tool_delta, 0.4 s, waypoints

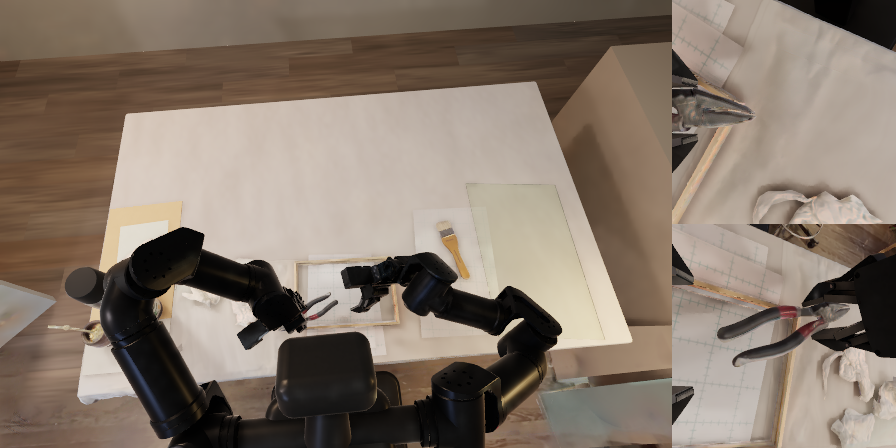R 29 1066 245, -56 81 -14, -23 0 97, 75. L -123 1096 184, 8 99 6, -55 0 84, 36. Camera 1184, -1 92 40, 100 1 0

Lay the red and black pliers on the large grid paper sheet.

R533496516510498486501 L463495504502500526464
